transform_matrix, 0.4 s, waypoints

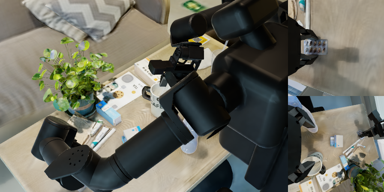R 303 5 181, 13 31 -94, 93 -37 0, 107. L 356 406 9, 1 0 -100, -23 97 0, 54. Camera -334 710 1164, 51 -47 -71, -68 -73 0
right matrix: 0.346 0.930 0.127 0.303 0.875 -0.369 0.314 0.005 0.338 0.002 -0.941 0.181; gripper: 0.107
left matrix: -0.973 -0.229 0.009 0.356 -0.229 0.974 0.001 0.406 -0.009 -0.001 -1.000 0.009; gripper: 0.054

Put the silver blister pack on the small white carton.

right matrix: 0.346 0.930 0.126 0.303 0.875 -0.368 0.313 0.005 0.338 0.002 -0.941 0.181
left matrix: -0.921 -0.390 0.005 0.350 -0.390 0.921 0.005 0.370 -0.006 0.003 -1.000 0.048; gripper: 0.050
